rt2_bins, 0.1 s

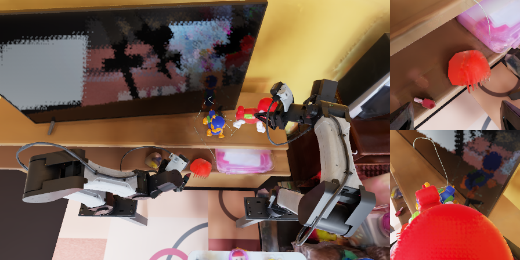R 289 -240 397, 46 73 -51, 84 -54 1, 65. L 140 44 173, 59 -44 -68, -60 -80 0, 76. Camera -128 -8 1015, 47 0 -88, 2 -100 1

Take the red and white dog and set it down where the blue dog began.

0 135 121 121 128 129 128 103 127 127 123 127 127 137 87
